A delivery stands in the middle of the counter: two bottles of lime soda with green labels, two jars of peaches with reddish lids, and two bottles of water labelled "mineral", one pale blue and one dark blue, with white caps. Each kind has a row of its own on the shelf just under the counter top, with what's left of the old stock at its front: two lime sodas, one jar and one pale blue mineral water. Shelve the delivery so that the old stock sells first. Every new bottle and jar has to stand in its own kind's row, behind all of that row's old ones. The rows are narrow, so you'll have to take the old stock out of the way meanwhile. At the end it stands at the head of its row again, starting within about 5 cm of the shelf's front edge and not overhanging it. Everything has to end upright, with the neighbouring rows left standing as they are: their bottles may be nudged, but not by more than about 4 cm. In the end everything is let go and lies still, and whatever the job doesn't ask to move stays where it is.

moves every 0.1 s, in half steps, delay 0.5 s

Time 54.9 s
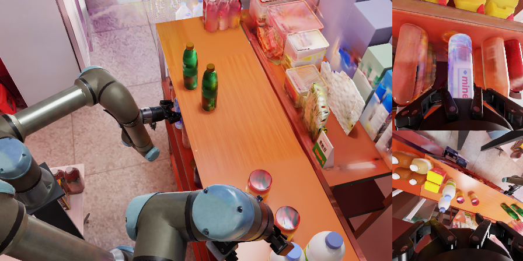C554 R535689323537587531437498578088 L482853537588523542457500590059

L507504500500516500490
L504504501500514500490
L504504501500512500490
L506504502500512500490
L504508501499512502490
L504506501500508500490
L502504501
L500506500
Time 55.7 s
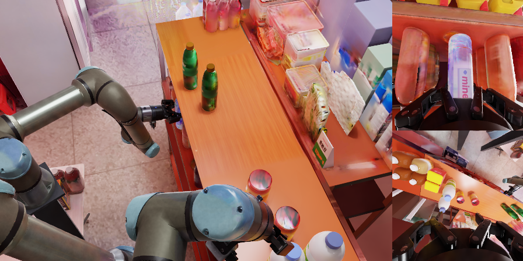C554 R535689323537587531437498578088 L484853537592523533466500594059

L500506500500502500490
L500506500
L500506500
L500506500
L500508500
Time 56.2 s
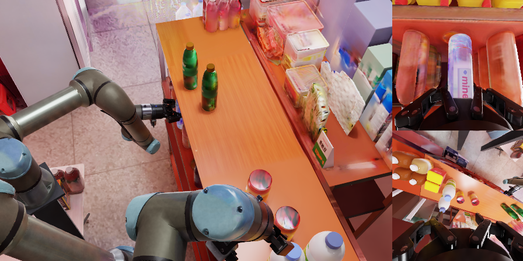C554 R535689323537587531437498578088 L485854537594523527472500596059

L500506500500502500490
L500506500
L500506500
L500506500
hold
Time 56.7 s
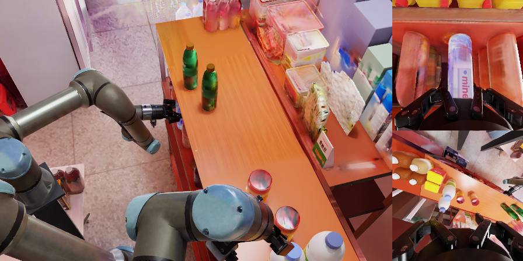C554 R535689323537587531437498578088 L485856537594523526473500596059

hold
hold
hold
L500500500500502500529
L500500500500502500529
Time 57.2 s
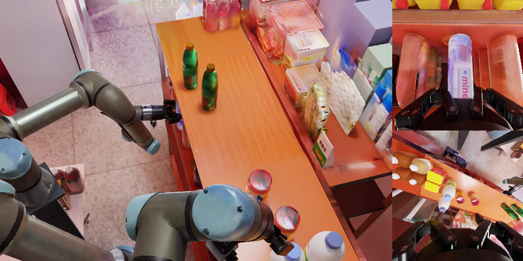C554 R535689323537587531437498578088 L485857537594523525474500597059

L476482485500494500529
L454468472500486500522
L432444454500476500510
L428436449500474500500
L423434443500470500500
L423434446500472500500
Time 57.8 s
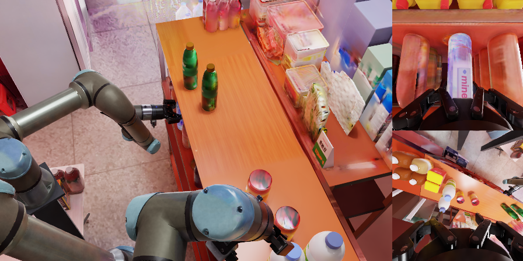C554 R535689323537587531437498578088 L485857537594522525474500597071

L425434444500470500500
L423434446500470500500
L423436443500470500500
L422436444500472500500
L436444452500476500500
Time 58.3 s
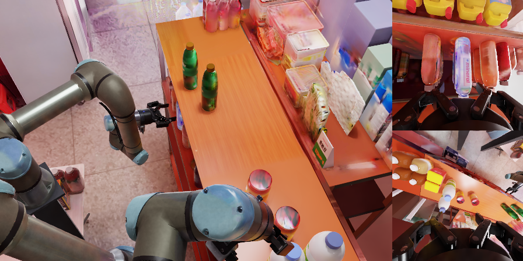C554 R535689323537587531437498578088 L469845526588523542456500590087

L446452462500480500500
L472474478501490498500
L489488492
hold
hold
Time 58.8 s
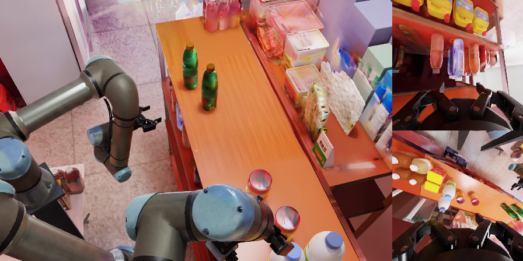C554 R535689323537587531437498578088 L451831513575523562437500577087

hold
hold
L509506494
L533520477499504502500
L568544450497510500500
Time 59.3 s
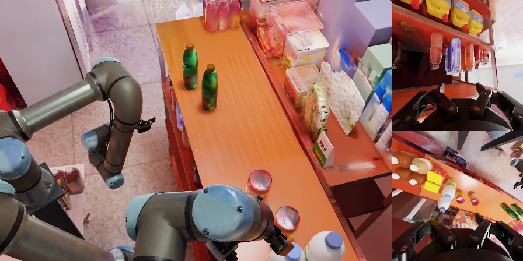C554 R535689323537587531437498578088 L445826510571522567432500573087

L598566420497516500500
L619586391497520500500
L630598362499524502500
L629608336499526502500
L618614317500528500500
L601616302500528500500
L579614299500528500500
L558606301500528500500
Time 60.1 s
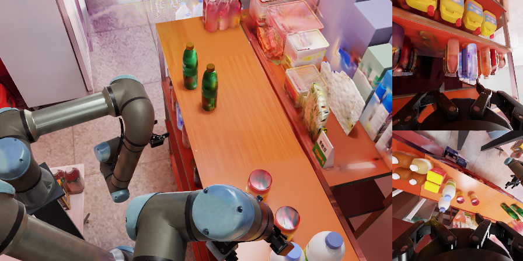C554 R535689323537587531437498578088 L464839494578523558440501580087

L537598317500526500500
L519584339501522498500
L506570367501518498500
L499550401501514498500
L498532440500510500500
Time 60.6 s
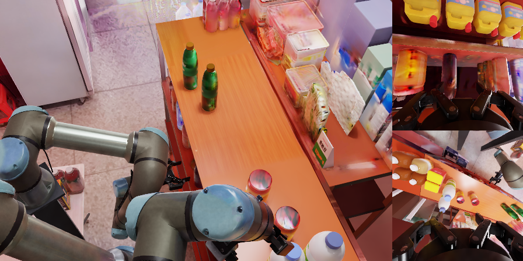C554 R535689323537587531437498578088 L489864451589524540459500591087

L499514474
L500504493
hold
hold
hold
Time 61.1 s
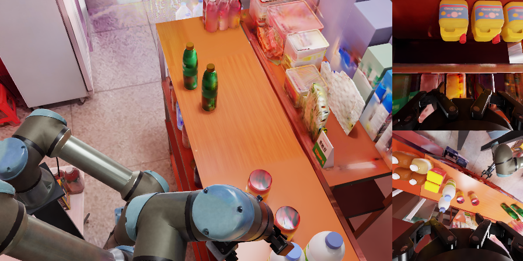C554 R535689323537587531437498578088 L492881419594522526473500596087

hold
L523486506
L545470512
L565454519
L569452520
L572452519
L572452519
L563456518
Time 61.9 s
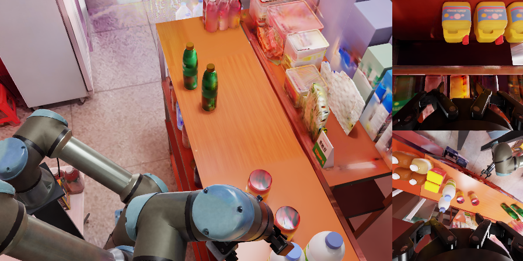C554 R535689323537587531437498578088 L494881418594523524475500597087

L556462518
L533476509
L515488503
hold
hold
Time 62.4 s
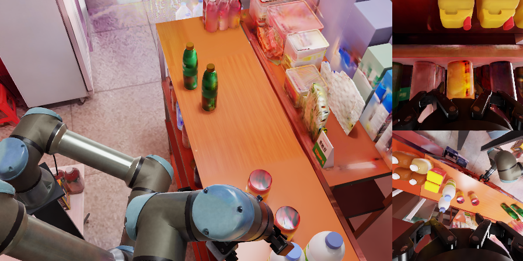C554 R535689323537587531437498578088 L509871422594523524475500597087

hold
L502498501500500500460
L502498501500500500460
L502498501500500500460
L500500500500500500460
L497464500500500500460
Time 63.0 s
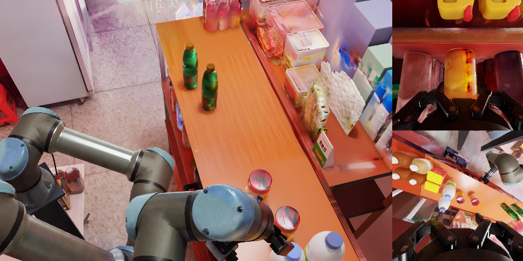C554 R535689323537587531437498578088 L515867424594523525475500597087

L494428498500500500460
L475394494
L459390488
L442390485500502500490
L443390484
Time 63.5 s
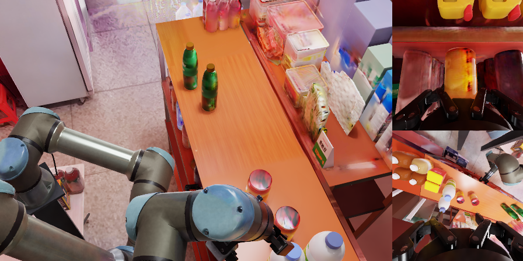C554 R535689323537587531437498578088 L515866424594523525475500597073

L440390484
L440390484498502499490
L440390484
L440392484
L441390483501502498490
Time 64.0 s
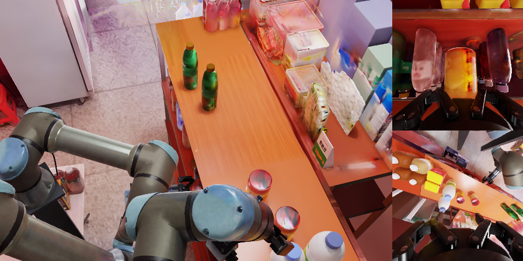C554 R535689323537587531437498578088 L507844422594523524475500597073

L440392484
L449388488498504499490
L455384490
L480378498498504499490
L496376499501504498490
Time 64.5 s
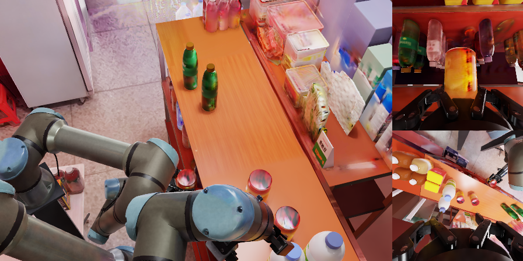C554 R535689323537587531437498578088 L493820419595523523477500597073

L521378508501506498490
L534382512
L544384517498506499490
L543384516
L536400515500506500490
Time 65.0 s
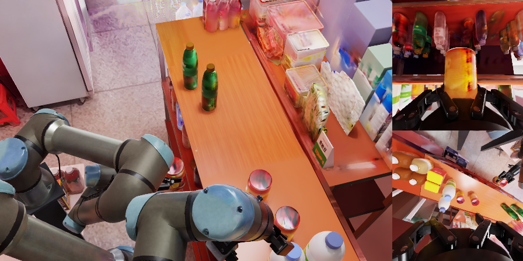C554 R535689323537587531437498578088 L483794417595523520479500598073

L531414512
L517454507
L509478501
hold
hold
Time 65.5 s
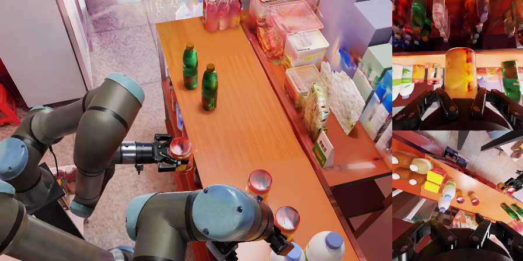C554 R535689323537587531437498578088 L491767419596523516483500599073

hold
L513506502
L550520509
L591538520
L617546532
L611544537
L578530531
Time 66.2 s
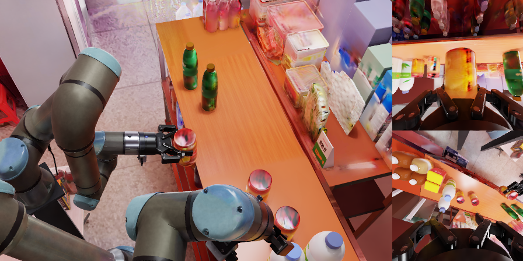C554 R535689323537587531437498578088 L494759421596523515484500599073

L537514517
L508504506
hold
hold
hold
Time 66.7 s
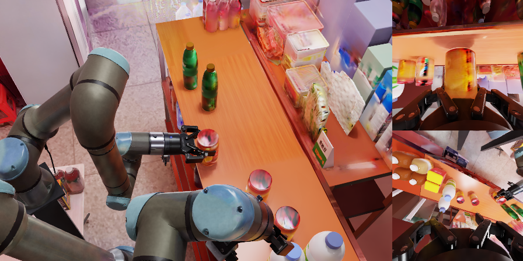C554 R535689323537587531437498578088 L515767426596523515484500599073

L502504501
L502506501
L503508500
L502506501500502500490
L503506500
L502506501
L501506498
L501506498
